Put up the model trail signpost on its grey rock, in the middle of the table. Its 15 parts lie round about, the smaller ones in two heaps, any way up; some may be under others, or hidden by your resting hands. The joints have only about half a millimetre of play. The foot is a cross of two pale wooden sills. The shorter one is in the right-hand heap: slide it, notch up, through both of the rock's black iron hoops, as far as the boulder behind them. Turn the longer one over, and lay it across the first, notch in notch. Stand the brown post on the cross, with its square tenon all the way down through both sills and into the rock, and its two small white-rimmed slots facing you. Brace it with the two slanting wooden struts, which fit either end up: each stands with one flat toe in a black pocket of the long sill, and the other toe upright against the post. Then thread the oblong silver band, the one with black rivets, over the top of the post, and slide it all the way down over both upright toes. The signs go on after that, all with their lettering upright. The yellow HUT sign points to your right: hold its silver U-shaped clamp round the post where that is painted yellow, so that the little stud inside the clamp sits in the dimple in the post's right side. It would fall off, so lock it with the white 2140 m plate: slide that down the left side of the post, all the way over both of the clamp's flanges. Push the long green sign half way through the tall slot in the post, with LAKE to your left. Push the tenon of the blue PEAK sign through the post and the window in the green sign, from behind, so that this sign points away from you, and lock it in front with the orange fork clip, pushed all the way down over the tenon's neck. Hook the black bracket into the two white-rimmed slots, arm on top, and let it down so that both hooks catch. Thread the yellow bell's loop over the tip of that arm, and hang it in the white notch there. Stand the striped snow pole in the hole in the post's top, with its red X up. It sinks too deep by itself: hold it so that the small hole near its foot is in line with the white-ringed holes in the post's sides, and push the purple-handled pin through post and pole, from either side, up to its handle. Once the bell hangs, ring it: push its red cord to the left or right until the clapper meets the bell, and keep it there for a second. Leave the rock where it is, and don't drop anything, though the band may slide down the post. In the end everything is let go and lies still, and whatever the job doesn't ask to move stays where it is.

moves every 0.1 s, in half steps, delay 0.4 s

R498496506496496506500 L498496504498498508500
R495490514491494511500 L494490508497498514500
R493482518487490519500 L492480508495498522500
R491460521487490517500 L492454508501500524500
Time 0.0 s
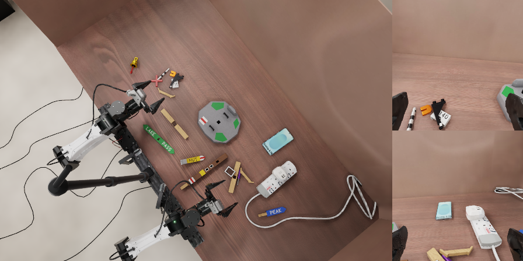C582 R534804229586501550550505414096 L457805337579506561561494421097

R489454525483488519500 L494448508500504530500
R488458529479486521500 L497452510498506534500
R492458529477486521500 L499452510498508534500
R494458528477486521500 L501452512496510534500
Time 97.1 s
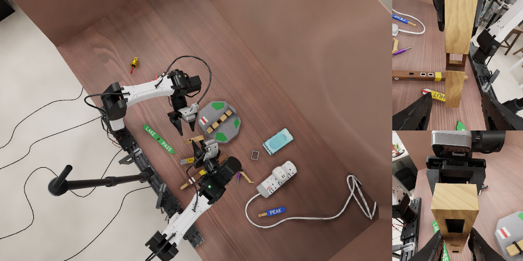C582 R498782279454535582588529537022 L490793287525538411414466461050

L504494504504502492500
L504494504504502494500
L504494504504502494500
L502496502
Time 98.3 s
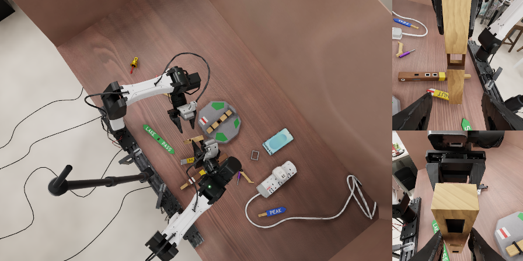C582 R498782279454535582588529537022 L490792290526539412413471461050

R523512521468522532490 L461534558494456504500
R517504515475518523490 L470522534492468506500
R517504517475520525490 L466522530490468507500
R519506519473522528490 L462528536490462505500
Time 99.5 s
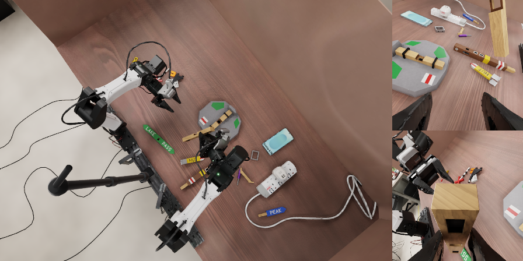C582 R505788287456545578576564506022 L477807318571540443447478418050

R525518521466532532490 L474520503486478499500
R525520521466532532490 L484512495488486499500
R525520523466532532490 L489506489490494499500
R525520521466534532490 L495500484492498498500
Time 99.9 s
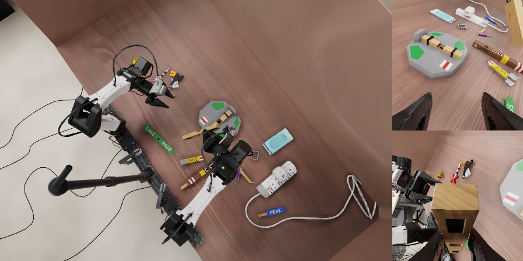C582 R509792290457551574564575485022 L471813324582540459464479409050

R525520521466534530490 L495500486492500496500
R523522519466534530490 L495500484492500496500
R523524521468536530490 L495500484494500496500
R523526519468536528490 L497500486494500498500
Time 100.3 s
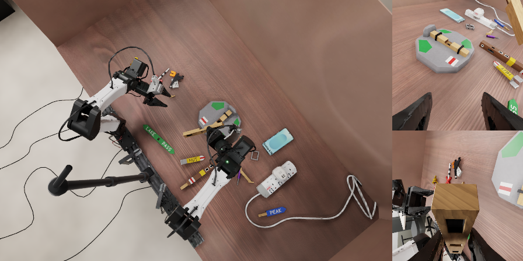C582 R513797293459557571547580463022 L468815326585539464471477407050

R523526519466536528490 L500498492
R525526519466536528490
R525526519466538528490
R525528517465538526490
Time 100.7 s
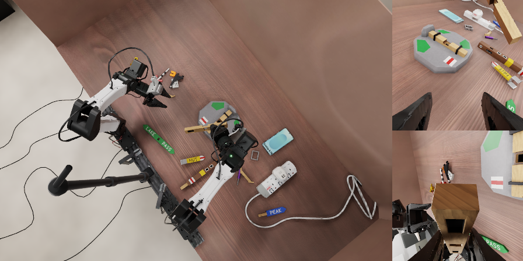C582 R516802295460563567528578444022 L468815325585538464471475407050

R523528515465538526490
R523530515465540524490
R523532515465540524490
R521532513465540522490
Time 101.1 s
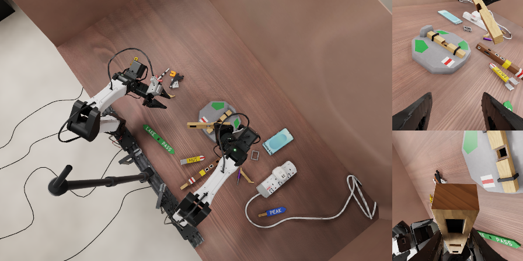C582 R520807298461568562507569428022 L468815324585537463472474408050

R523534513465540522490
R521534513465542522490
R523536513465542520490
R521536509465542520490
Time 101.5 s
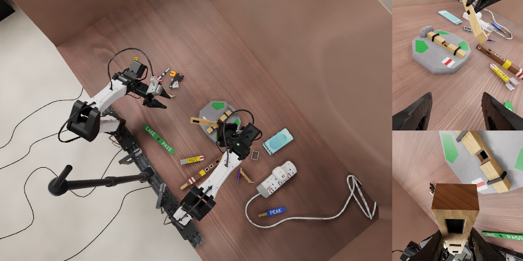C582 R523812300462573557485555418022 L468815324586537463472474408050

R521538509465544518490
R521538509465544518490
R520538507465544518490
R518538507467542516490
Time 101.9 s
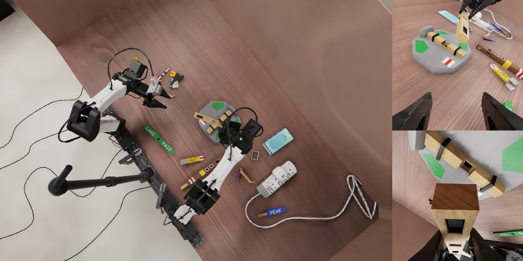C582 R526819301463578551464538415022 L468815324586537463472474408050

R518538505467542514490
R514538503470536510490
R512534503476530507490
R510526501482522505490
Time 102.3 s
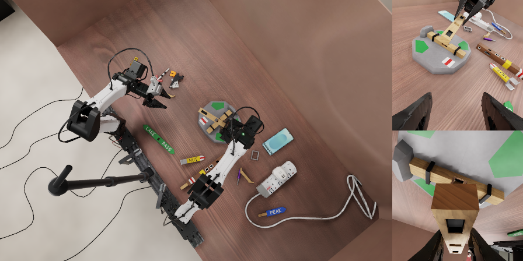C582 R528825303464582545445520419022 L468815324586537463472474408050

R508520502486518503490
R508518504490514501490
R506520502490510501490
R506522502492508500490
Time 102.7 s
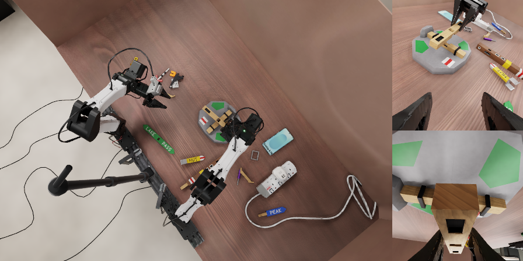C582 R530831303465585539433506426022 L468815324586537463472474408050

R506524504492508498490
R506522504492508498490
R504518500492508498490
R502516500494506498490
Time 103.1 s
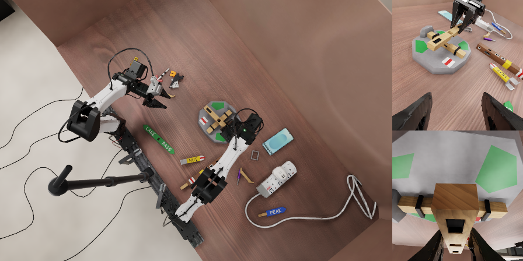C582 R530833302465586537429502430022 L468815324586537463472474408050

R502512500494504498490
R500512496494504498490
R498512496494504500490
R498512496494504500490
